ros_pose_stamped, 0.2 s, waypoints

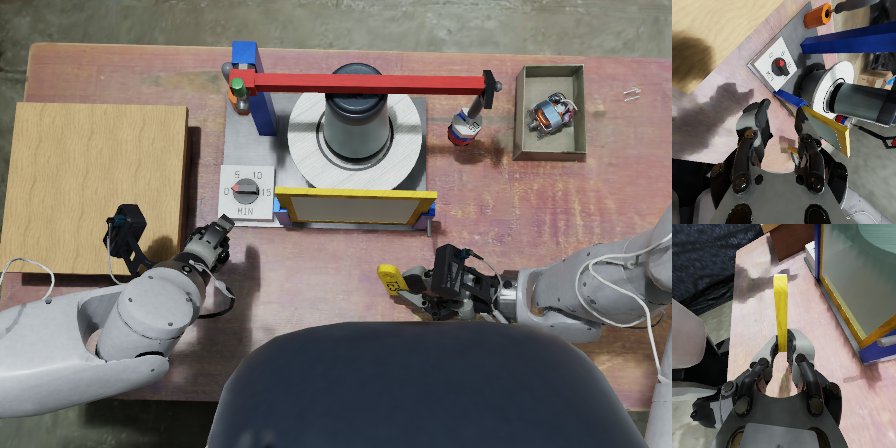R 261 -79 92, 7 92 -38, 94 -19 -29, 11. L 327 191 182, 57 -15 -81, 67 -48 56, 31. Camera 188 23 1067, 17 0 -98, 3 -100 0
right_pose: {position: {x: 0.2606, y: -0.0788, z: 0.0918}, orientation: {x: -0.691, y: -0.460, z: -0.344, w: 0.439}}
right_gripper: {position: 0.0111}
left_pose: {position: {x: 0.3270, y: 0.1908, z: 0.1825}, orientation: {x: 0.832, y: 0.460, z: 0.224, w: 0.216}}
left_gripper: {position: 0.0306}

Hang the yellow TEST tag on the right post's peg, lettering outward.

right_pose: {position: {x: 0.2672, y: -0.1007, z: 0.0857}, orientation: {x: -0.691, y: -0.458, z: -0.347, w: 0.438}}
right_gripper: {position: 0.0000}
left_pose: {position: {x: 0.3446, y: 0.1974, z: 0.1878}, orientation: {x: 0.829, y: 0.464, z: 0.225, w: 0.217}}
left_gripper: {position: 0.0303}
